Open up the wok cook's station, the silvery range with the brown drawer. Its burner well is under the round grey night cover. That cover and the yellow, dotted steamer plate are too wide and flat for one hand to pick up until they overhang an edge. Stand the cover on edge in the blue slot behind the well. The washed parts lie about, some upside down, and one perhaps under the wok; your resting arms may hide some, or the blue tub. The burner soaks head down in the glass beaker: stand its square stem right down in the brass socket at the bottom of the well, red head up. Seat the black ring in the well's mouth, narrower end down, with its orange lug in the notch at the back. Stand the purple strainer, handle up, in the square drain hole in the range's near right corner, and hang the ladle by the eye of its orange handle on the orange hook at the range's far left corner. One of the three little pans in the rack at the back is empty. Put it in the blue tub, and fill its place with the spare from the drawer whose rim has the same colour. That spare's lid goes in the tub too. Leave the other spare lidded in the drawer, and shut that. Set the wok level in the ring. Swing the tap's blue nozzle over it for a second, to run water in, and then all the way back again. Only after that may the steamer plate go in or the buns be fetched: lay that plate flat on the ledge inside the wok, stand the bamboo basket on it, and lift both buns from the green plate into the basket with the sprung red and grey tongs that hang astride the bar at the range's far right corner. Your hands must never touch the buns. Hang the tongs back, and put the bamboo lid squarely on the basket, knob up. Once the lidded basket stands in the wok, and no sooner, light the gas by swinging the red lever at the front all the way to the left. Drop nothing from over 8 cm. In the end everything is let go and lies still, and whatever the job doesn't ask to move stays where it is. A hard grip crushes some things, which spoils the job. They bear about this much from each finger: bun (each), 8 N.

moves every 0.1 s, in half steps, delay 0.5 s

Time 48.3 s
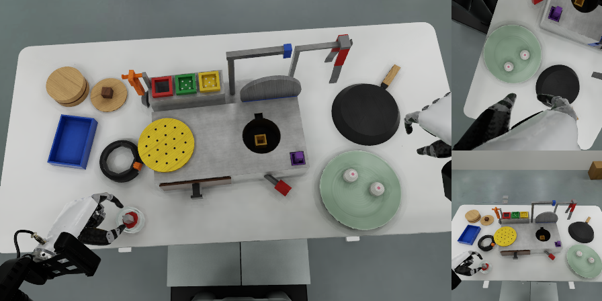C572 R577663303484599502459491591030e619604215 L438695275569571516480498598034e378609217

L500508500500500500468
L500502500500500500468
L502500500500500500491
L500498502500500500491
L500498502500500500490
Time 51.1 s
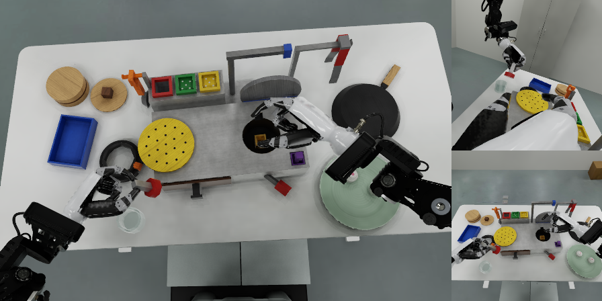C572 R505659309402508481480473594046e606639251 L452673289595515527471517594013e379614220

R498506496 L556474538498490436490e552622499
L544484531496490446490
L540484525495492454490
Re497512492 L523488514498496474490
Re499512492 L512496503501498490490e517526489
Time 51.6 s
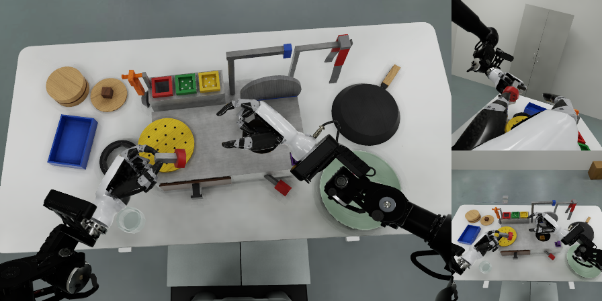C572 R492660309403487479483474595048e594655254 L464665300586465537475534591013e383636227

R500504500 Le507514486
L502506498
hold
hold
hold
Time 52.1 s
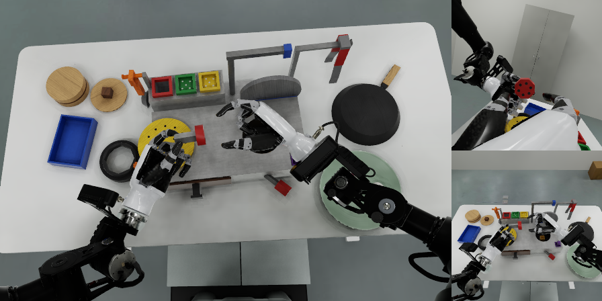C572 R492660309403487479483474595048e593656253 L472660306565437543484543589013e393655228

hold
hold
R480500495
R462502492502500502500
R455498485
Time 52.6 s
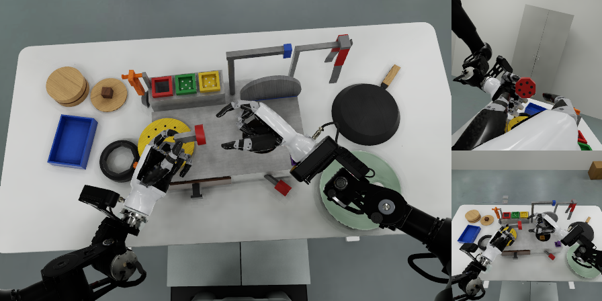C572 R492660309403487479483474595048e593657253 L472660306565437543483543589013e394657227

R459498489
R470498492
R480498495e484516495
R492500497502500500460e492514493
R498502498500500502460
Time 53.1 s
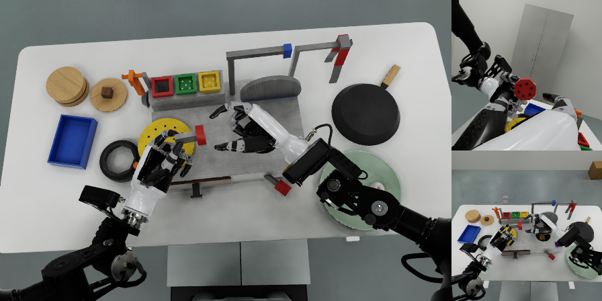C572 R487661308403487480484474595048e591658254 L472660306565437543483543589013e394657226

R500502500500500500468
R500502500500500500468
R500502500500500500468
hold
hold
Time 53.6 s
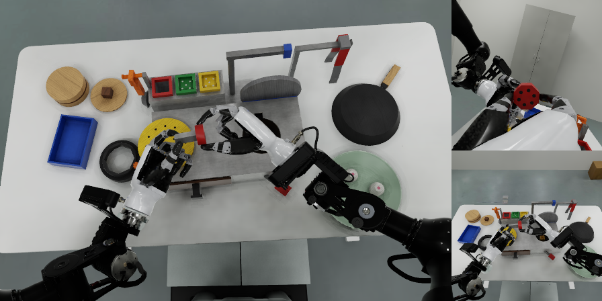C572 R482660307403486479483472595035e587661254 L472660306565437543483543589013e394657226

hold
hold
L500500500500500500522
L500500500500500500522
L500500500500500500515
R500496500 L500500500500500500505
R500496500
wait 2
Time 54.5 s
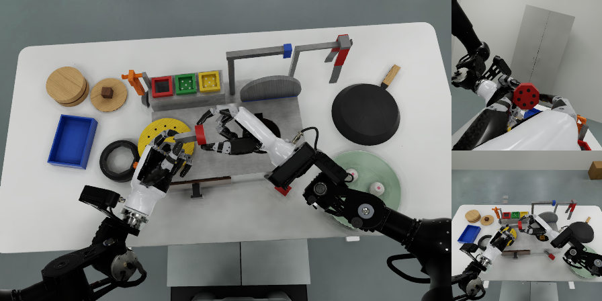C572 R482660307403486479484472595035e587661254 L472660306565437543483543589019e394657226

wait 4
R508500501 L474500496
R518500503 L448500493
R524506506500498494490 L428504493501502514500
R526510506503498486490 L426504493504506524500e457448455
R531524512514494467490 L434502500511512543500e458438461
R535538514521490451490 L440512502512516557500
R542540525524490443490e535434520 L443508506516518563500
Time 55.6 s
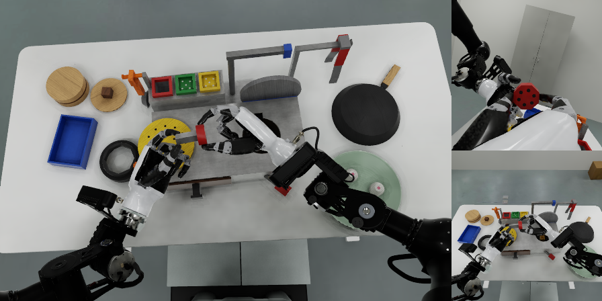C572 R483660307403486479484472595035e588660254 L470660305565436542484543589026e392655225

R542540525526490442490 L443500508518518563500
R542538525526490442490 L445500508518518563500
R540536525526488442490 L445498510518518563500e487438491
R540532525526488442490 L445496510518518561500e491446491
R540534527526490442490 L443500508518518559500
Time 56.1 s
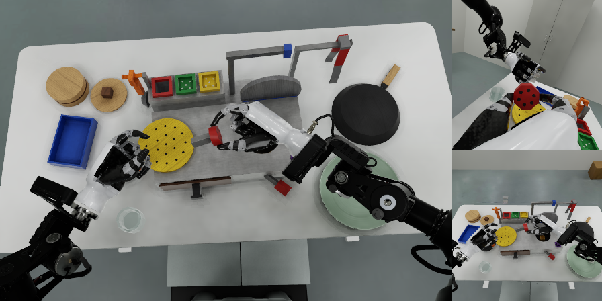C572 R490666309405513473470470590035e594652256 L455661304585457530483531594026e382640219

R538534525526488442490 L445498508518518561500
R535532522526488442490 L445494512518518561500
R535532522526488444490 L447494511520518559500
R531532520524486443490 L447494511520518559500
R527528518521488449490 L449494511518518559500
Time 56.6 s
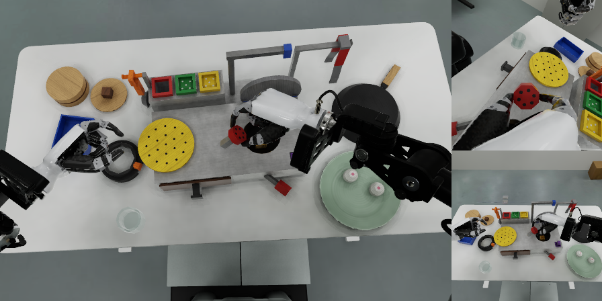C572 R500678313429565472445474580035e598636262 L444662304599506509491508599026e378624218

R519522517521490457490 L449492511518518559500
R510512507512494477490 L451492511518518559500
R498502500503496492490 L451490511520518559500
L453490509520520559500
L453492507518520559500
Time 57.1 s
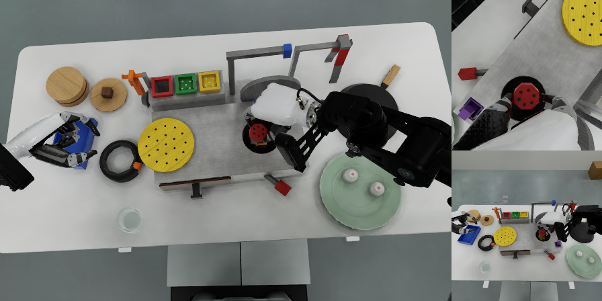C572 R510689318474595484428492569035e594625267 L432664305583556497510492599026e378615218

R504504502 L460492505517518553500
R504504502 L466492506515516547500
L482494505508508525500
L496494504504502506500
L498496502
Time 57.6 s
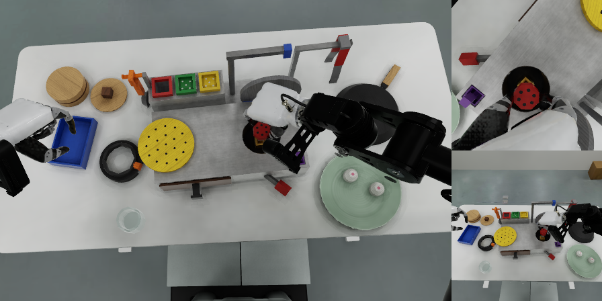C572 R511690320489599490425498566035e590622270 L419665307540591497533489594026e378610218

L498496502
L496496502
L496498502
hold
hold
